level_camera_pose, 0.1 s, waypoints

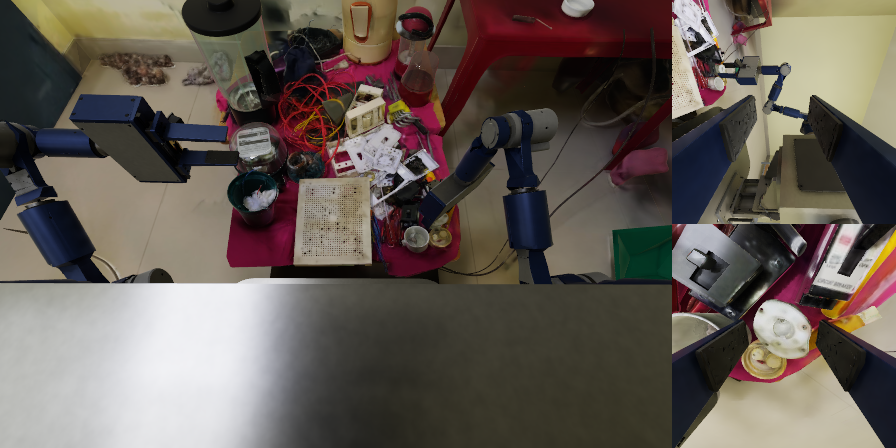R 255 671 326, 1 100 0, 78 -1 63, 65. L -176 365 297, 100 3 -1, 3 -100 -1, 50. Base. Head 0 66. Camera 723, 0 91 41, 100 0 0
R564668332501600500578499563065 L456591324600503499503400499050 B500500500 E500500

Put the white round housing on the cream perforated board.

R564669332501600501578499562038 L456591324600502499502400499050 B500499500 E500499
